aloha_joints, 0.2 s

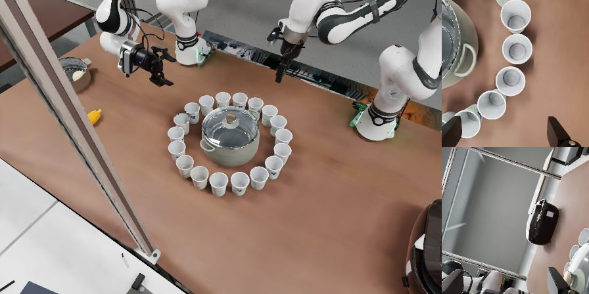R joints 48 1 -43 -136 95 95 -67, 482 -206 373, 5 100 -1, 34 -2 -94, 89. L joints -44 -22 -21 -141 -10 126 27, 183 108 289, 2 -10 -99, -100 -9 -1, 89. Camera 1142 422 1090, -51 -33 -80, -53 85 -1
[-0.771, -0.385, -0.373, -2.456, -0.177, 2.191, 0.464, 1.00, 0.838, 0.023, -0.750, -2.365, 1.666, 1.651, -1.168, 0.99]

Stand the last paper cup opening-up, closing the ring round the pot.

[-0.771, -0.400, -0.373, -2.455, -0.192, 2.175, 0.476, 1.00, 0.838, 0.023, -0.750, -2.365, 1.666, 1.651, -1.168, 0.99]
